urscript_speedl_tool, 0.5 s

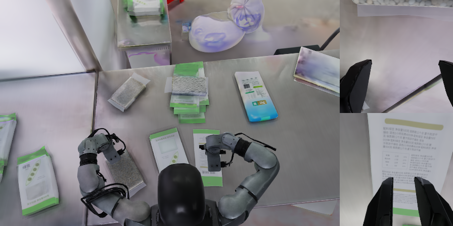R 158 928 277, 9 99 4, -100 9 2, 20. L -292 937 324, -7 96 25, -84 8 -53, 65. Camera 1001, -2 89 46, 100 2 0

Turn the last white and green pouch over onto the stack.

speedl(in_tool([-0.006, -0.043, 0.026, 0.01, 0.00, 0.00]), a=5) # right
rq_move(193) # right
speedl(in_tool([0.000, 0.000, 0.000, 0.00, 0.00, 0.00]), a=5) # left
rq_move(49) # left
